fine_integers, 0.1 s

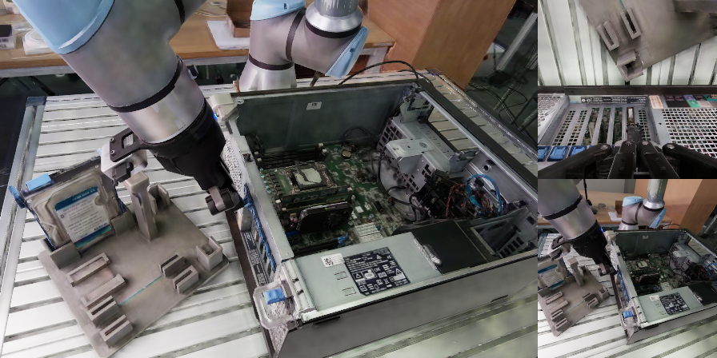R 457 -212 147, -1 42 -91, -100 0 1, 0. Camera 751 -300 512, -64 29 -71, 31 94 11
45721,-21174,14662,-19832,19809,4479,0

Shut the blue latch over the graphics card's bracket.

45707,-20877,14280,-19829,19789,4499,0
